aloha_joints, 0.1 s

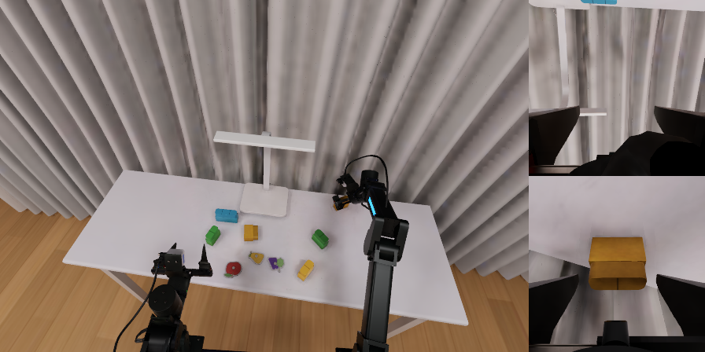R joints -10 153 128 -40 -16 -32, 604 -298 56, 45 22 -87, -44 90 0, 84. L joints 0 3 1 -1 0 -1, 247 257 253, 100 1 -7, -1 100 -2, 84. Camera -80 12 983, 65 4 -76, 7 -100 1
[-0.001, 0.054, 0.016, -0.023, -0.007, -0.009, 1.00, -0.177, 2.677, 2.237, -0.695, -0.278, -0.557, 1.00]

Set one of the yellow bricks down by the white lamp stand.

[-0.001, 0.054, 0.016, -0.023, -0.007, -0.009, 1.00, -0.178, 2.712, 2.198, -0.612, -0.275, -0.559, 1.00]
